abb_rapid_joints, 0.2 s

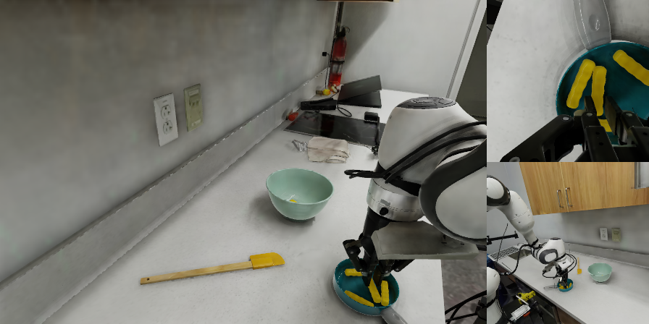R joints 33 16 -18 -149 18 163 50, 424 85 23, -1 0 -100, 78 63 -1, 17. Camera 367 553 482, 55 -69 -47, -78 -63 1
MoveAbsJ [33.2,15.8,-18.4,-148.7,18.1,162.9,49.6], vmax, fine, tool0;
g_MoveTo 17.0;

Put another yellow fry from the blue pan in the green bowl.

MoveAbsJ [32.4,17.0,-17.4,-148.4,19.2,164.0,48.6], vmax, fine, tool0;
g_MoveTo 16.8;
